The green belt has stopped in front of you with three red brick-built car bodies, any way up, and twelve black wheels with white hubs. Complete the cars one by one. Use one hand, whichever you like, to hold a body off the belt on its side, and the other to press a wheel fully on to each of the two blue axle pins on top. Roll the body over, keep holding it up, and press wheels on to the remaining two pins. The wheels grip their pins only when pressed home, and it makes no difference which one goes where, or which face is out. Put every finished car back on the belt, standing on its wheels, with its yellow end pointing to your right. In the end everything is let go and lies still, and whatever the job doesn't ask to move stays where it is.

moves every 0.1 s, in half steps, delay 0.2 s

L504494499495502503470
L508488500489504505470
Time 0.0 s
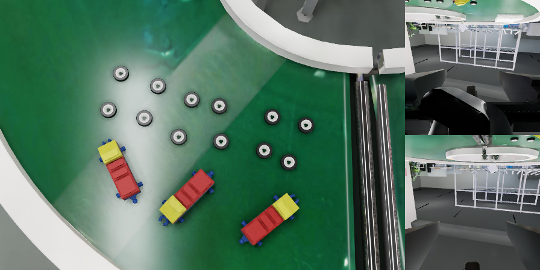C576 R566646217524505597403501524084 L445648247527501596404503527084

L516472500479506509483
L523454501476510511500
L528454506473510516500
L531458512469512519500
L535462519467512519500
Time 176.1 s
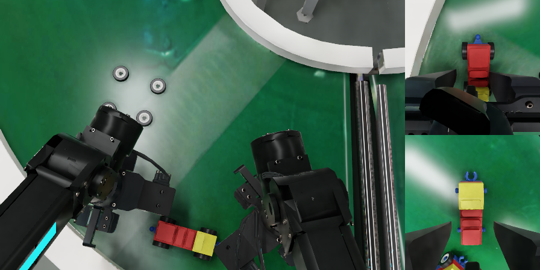C576 R530682262501600498561498421054 L468686273499600501524499597049

R499522504 L500470502
R499514504 L500472502
R499510504 L501474504
R500508502 L501476504
R500508502 L501480504
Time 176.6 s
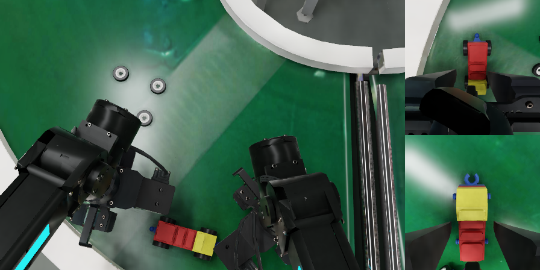C576 R530688262500600499561499421054 L468681273499600501524499597049

R500506502 L501478504
R498504502 L501478504
L500482502
R500502502500500502462 L501488504
R498502500500500502462 L501492504
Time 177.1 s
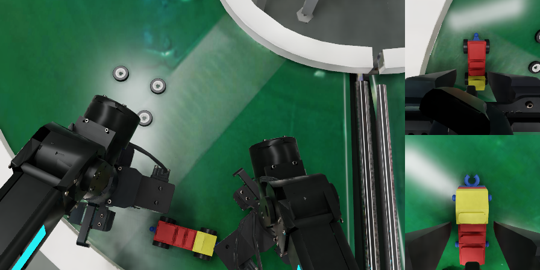C576 R530689262500600499561499421054 L468677273499600501524499597049

R498502500500500500476 L501492504
R496502501500500500486 L501492504
R498502500500500500486 L501492504
R498502500500500502486 L501492504
L501492504
L501492504
L501494504
L501498504
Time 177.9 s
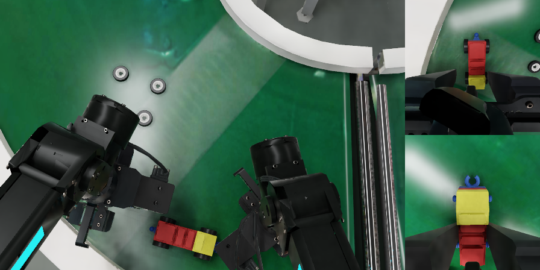C576 R531689262500600499561499421031 L468676273499600501524499597049

hold
hold
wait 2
R496482501 L498500502502494500495
R496466501 L497498505503488497495
R490454510508504508490 L495498507507476494500
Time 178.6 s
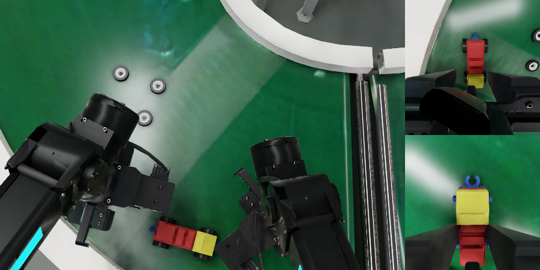C576 R531689263500600499561499421031 L468676273499600502524498597049

R485450516516508517490 L495498507511468494500
R479454525524510525490 L494498510512462491500
R475462534529512530490 L492496512512458491500
R473468535532510532490 L493494514512458489500
R473466535532510532490 L493494514514458489500
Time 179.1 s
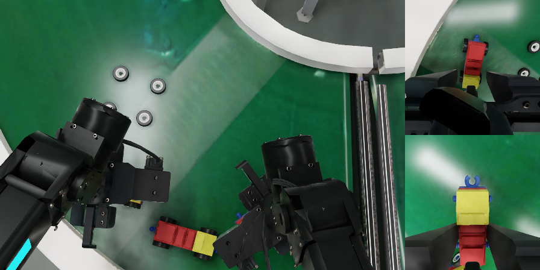C576 R527682265488599509557514419031 L467675274502600508504492600045

R475462534534508532490 L493496516514458487500
R475460534534506532490 L494498518514456487500
R475456534534504534490 L495498524513456485500
R475452534534502534490 L496498528513458485500
R473450537535500531490 L497500533513458483500
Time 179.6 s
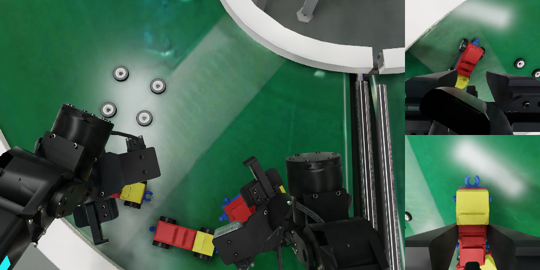C576 R522677270465589530545544423031 L465674277506598519472484595045

R471448537535500531490 L497500535513458483500
R470448539535498531490 L498502539512458481500
R470446539536496533490 L499502543514458481500
R470446539537494531490 L500506549512458481500
R470444539537492531490 L499508553512460479500
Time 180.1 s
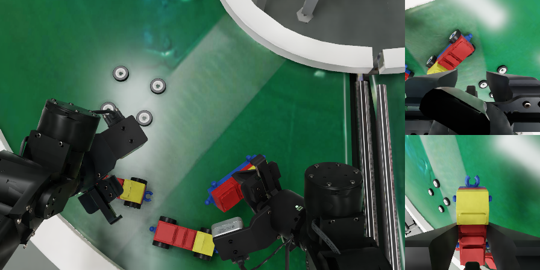C576 R516671276445568549532571437031 L464674284511595530442482579045

R468446540537488529490 L499510560512460479500
R467454536535488527490 L500506566514460479500
R466460532535486527490 L498508568514460479500
R466462530534484525490 L498508566513460477500
R476470520524490517490 L500502545511474483500
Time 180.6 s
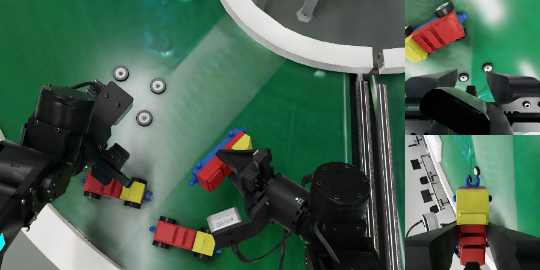C576 R509663284428540557518590461031 L464677295514591540419487557045

R479470515522490516490 L498502539509478486500
R476472511524488515490 L499504541509478486500
R475480509521488514490 L498506539508478488500
R479478505521488512490 L497506533508482490500
R480480502519488510490 L496504529508484490500
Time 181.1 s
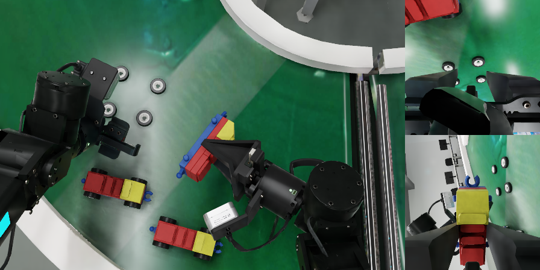C576 R504660287418519554509597479031 L464680304516587547408495540045

R484482501516488509490 L496504528508486492500
R486484501512492508490 L496504521505490495500
R487486499512494508490 L498506517505492495500
R487488497514492507490 L497510515505492497500
R489490498511494506490 L497508515505492497500
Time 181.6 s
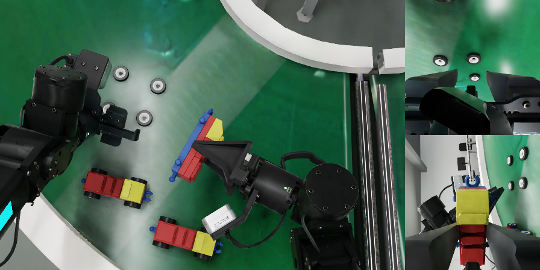C576 R501658287412508548504599491031 L463681308516585551405499532045

R492490500509496504490 L496508509504494499500
R492488502507498505490 L495504507
R492490502 L495502507
R495490503 L495502507
R497492505 L495502505
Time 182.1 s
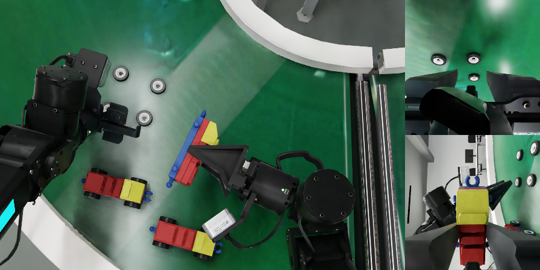C576 R499658285410501543501600499031 L463682310516584552404501529045

R499492506 L495502505
R499492506 L495502507
R499494506 L495500507
R499494506 L495502507
R499492506 L495502507
R499492506 L495500507
R499492506 L495500507
R499492506 L495500507
R499492506 L495500507
R499494506 L495500507
R499496504 L497502505
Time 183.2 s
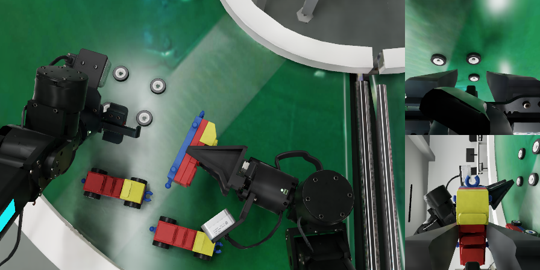C576 R498658285409501542500600500031 L463683310516584552404501529045

R498496502 L498502502
hold
hold
hold
hold
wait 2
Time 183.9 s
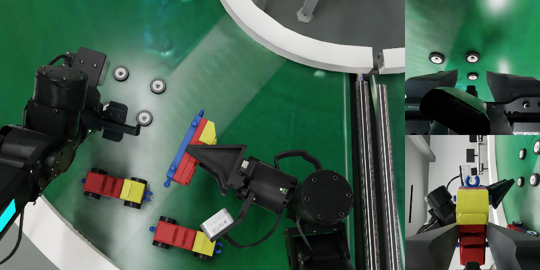C576 R498657285409500542500600499031 L463682311516583553404500528045

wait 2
L500512500
L500522500
L500522500
L500516502
L501514504
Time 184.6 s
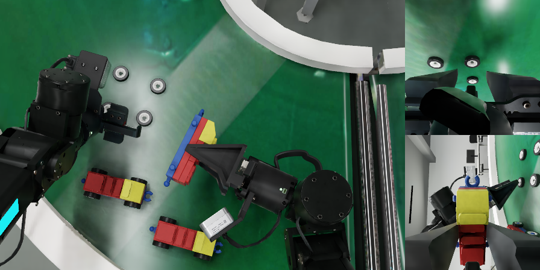C576 R498657285410500543500600499031 L463685310515583553404500528045

L500516502
L500514500
L500510500
L500510502
L500508502
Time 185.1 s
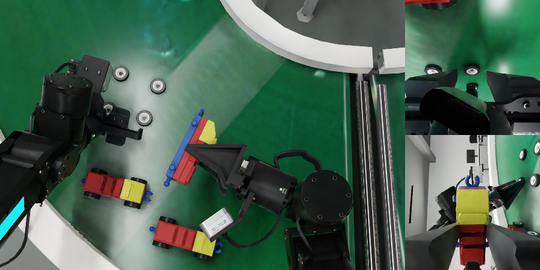C576 R498657285410500543500600500031 L463689310515583553404500528045

hold
hold
hold
L500500500500500500468
L500500500500500500468
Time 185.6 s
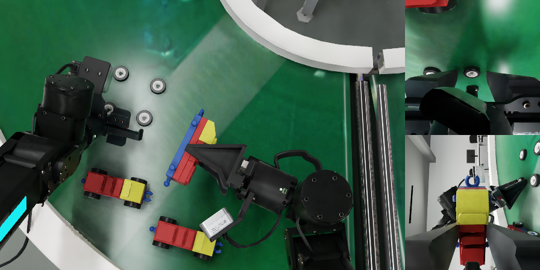C576 R498657285410500543500600500031 L463690311515583553404500528045

L500500500500500500481
L500500500500500500487
L500500500500500500487
L500500500500500500487
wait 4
L500482500
L500462500
L518426500500504500490
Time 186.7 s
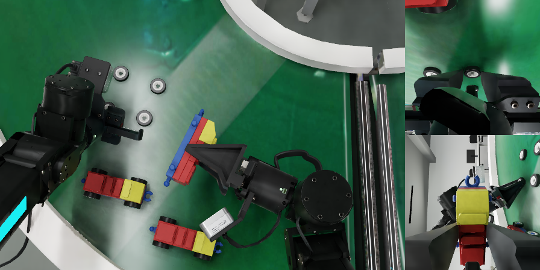C576 R498657285410500543500600500031 L463690311515583553404500528027

L535400503500508500490
L558392492500512500490
L567398479498516500490
L573404468496518501490
L573406461496518501490
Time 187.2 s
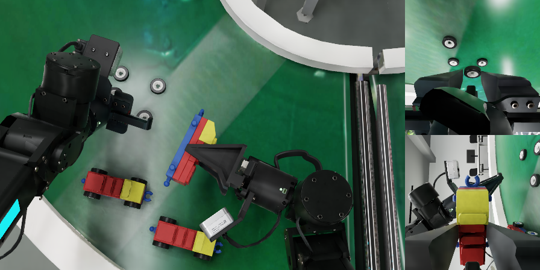C576 R498657285410500543500600500031 L469674311518583554405500531027

L575416449498520502490
L579422442498522502490
L564444447498520502490
L544462458498514500490
L530476467498510500490
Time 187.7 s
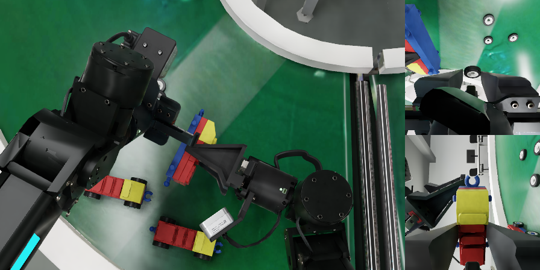C576 R498657285410500543500600500031 L490652302526583549412500548027

L522478477500508500490
L522480481502508500490
L521484485502506500490
L518486488500506500490
L514488489
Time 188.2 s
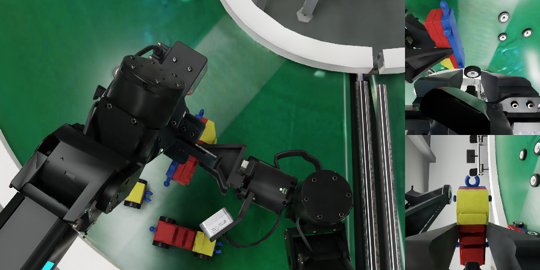C576 R498657285410500543500600500031 L496649296529584547415500553027

L512492489500504500490
L511500494
L510504498
L509506502500502500490
L507504503
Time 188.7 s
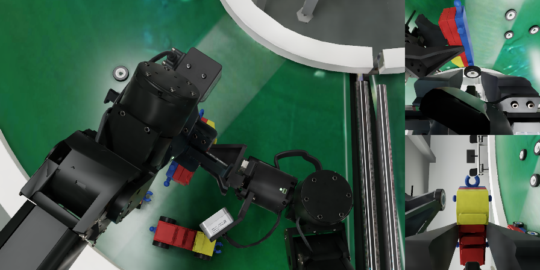C576 R498657285410500543500600500031 L500648293530584546417500556027

hold
L502494502
L502494500
L502494500
L502494502
L500494502
L500494500
L500494500
L500494502
L500494502
L500494500
L502494500
L502500502
L502506502
L502510502
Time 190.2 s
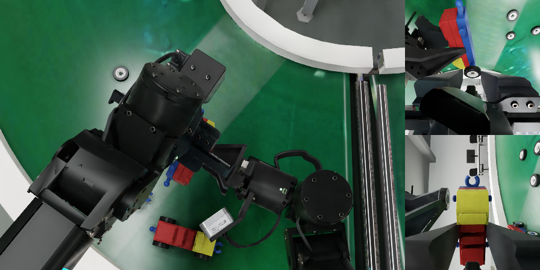C576 R498657285410500543500600500031 L501649293530584545417500556027

L502510500
L502510500
L500510500
L498510498
L498508500
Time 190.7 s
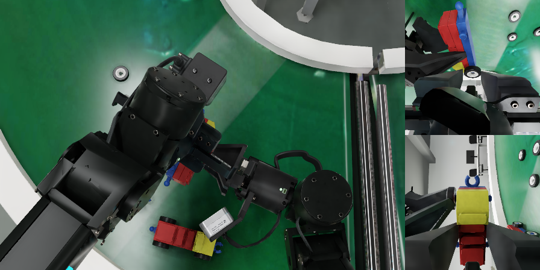C576 R498657285410501543500600499031 L502652294531584545418500557027

L498504500
hold
L498502498
L498502498
L498502498
